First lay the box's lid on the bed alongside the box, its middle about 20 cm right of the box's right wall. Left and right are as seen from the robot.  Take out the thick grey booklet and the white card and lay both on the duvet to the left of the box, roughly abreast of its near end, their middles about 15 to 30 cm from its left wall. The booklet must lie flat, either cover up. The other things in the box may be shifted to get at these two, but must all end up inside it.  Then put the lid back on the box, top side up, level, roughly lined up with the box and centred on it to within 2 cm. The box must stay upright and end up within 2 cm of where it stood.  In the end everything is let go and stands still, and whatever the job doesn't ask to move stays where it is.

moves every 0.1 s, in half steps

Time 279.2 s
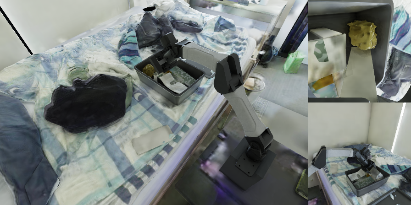C550 R516652462465573559450433555057

R540366455522498523490
R541348449527496528490
R521358447531486537490
R498370449535478542490
R473382450535468548490
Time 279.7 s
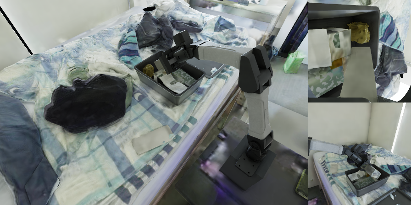C550 R524641450455565562456424549057

R457386451537462550490
R449384451539458551490
R448378455539460549490
R449374461540464547490
R456372477537472540490
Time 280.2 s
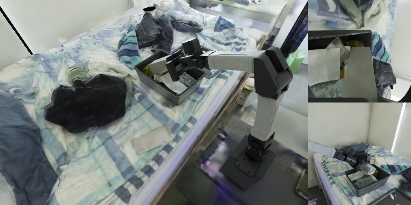C550 R521641441437554556462416539057

R461368482537476538490
R466366485538478536490
R471366482538480536490
R473370482536482534490
R475370483536482534490
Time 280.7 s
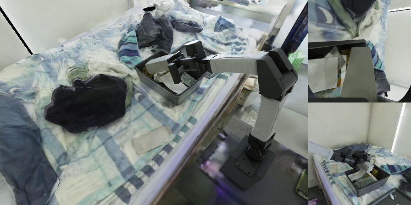C550 R518639438428546551467412533057

R477372483537482532490
R477374481535482531490
R480376488533486529490
R483378493533488527490
R485380495532490525490
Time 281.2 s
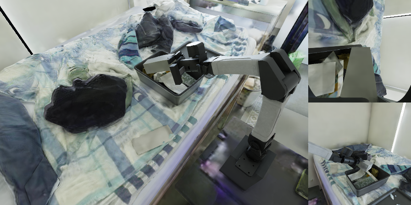C550 R516637435423541549470409529057

R487384495532492525490
R489386496530492522490
R491386496530494522490
R490390498528494522490
R491408502525496519490
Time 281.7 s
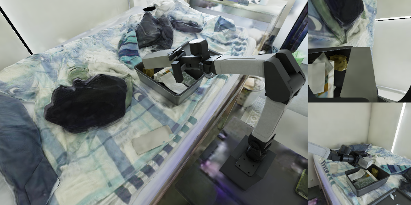C550 R515630435420535549474406524057

R491442504518496514490
R493478507509498506490
R497502505
R499510506
R501512506
R499512504
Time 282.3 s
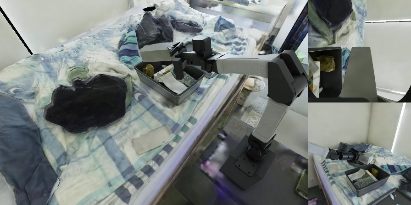C550 R514621435417525550480403515057

R499512504
R497512504
R497512504
R499510504
R500506502
hold
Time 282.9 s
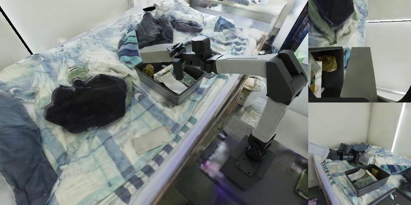C550 R514623435417526550479403516057

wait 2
R499498494500498500490
R498498487500494500490
R496500469500484500490
R493502452500476502490
R490504425500464502490
R490500404499454504490
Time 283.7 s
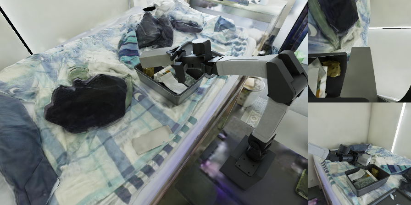C550 R512627430413528541476404515057

R489486392503448507490
R486476387504442509490
R486478383503442507490
R487488379501440506490
R488502375499440504490
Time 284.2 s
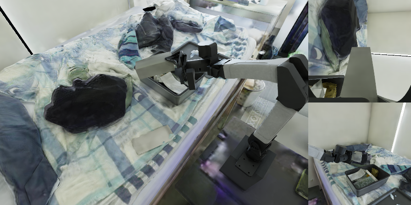C550 R509624414404523513478403505057

R488514373496440501490
R482526376494448501490
R477534377494456501490
R482530395494468501490
R475530401496474501490
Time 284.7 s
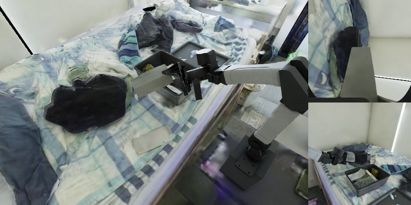C550 R505629398403523490476403502057

R470524413499482504490
R469522418501488504490
R465528420501494504490
R465532428
R465534438
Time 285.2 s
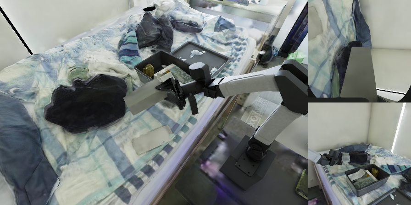C550 R497637380405523481476403499057

R465544448499504504490
R465558458497506504490
R469570469496506501490
R474582477494508499490
R478578486496506499490
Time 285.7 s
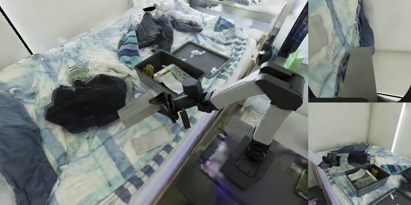C550 R489650372405523480476403499057

R482566490500506502490
R491540494499504504490
R495530495499504504490
R497524495499502506490
R499530494
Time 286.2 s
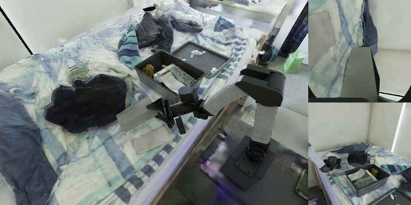C550 R486658372404522482478403498057

R502536490
R504534489
R504528489
R502526488
R502526488
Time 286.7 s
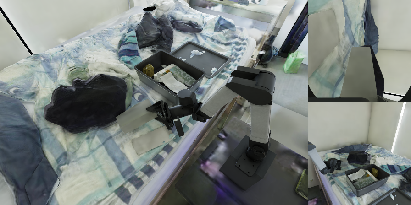C550 R485662373404521483479402498057

R504530489
R504526489
R506520489
R506514489
R506510489
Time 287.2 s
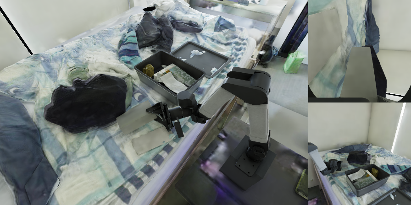C550 R485664373404521483479402498057

R506512489
R508514489
R508514489
R506512491
R503506496
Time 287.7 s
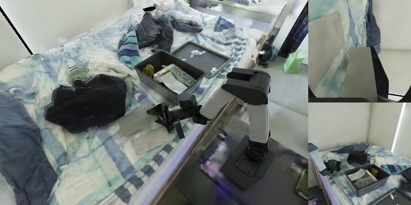C550 R486666371404522482478403500057

hold
hold
hold
R498504502502500498518
R496508501503500496518
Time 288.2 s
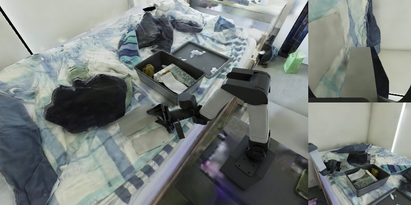C550 R486665371404522482478402500065

R490516500504500493517
R486528497502500488500
R486538497504500482500
R488548498503500476500
R500558498503500464500
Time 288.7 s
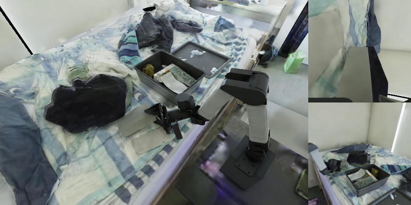C550 R484665371404523483478403496075

R510566500503500456500
R529564500500500449500
R543552500501500445500
R561526502498502449500
R570506506495504452500
